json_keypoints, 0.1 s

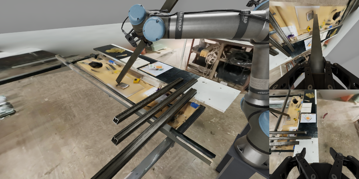R 368 -308 500, 48 2 -88, 1 -100 -1, 88. L 729 264 468, 47 -66 -59, 82 7 57, 45. Camera 125 914 711, 60 -56 -57, -68 -73 0
{"right": {"points": [310.8, -310.0, 605.2, 367.8, -254.3, 500.6, 368.9, -361.9, 499.2]}, "left": {"points": [672.7, 342.6, 538.5, 755.4, 266.0, 486.3, 702.5, 261.3, 449.4]}}

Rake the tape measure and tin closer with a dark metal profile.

{"left": {"points": [659.4, 341.3, 554.9, 722.7, 263.3, 488.2, 702.3, 261.9, 474.9]}}
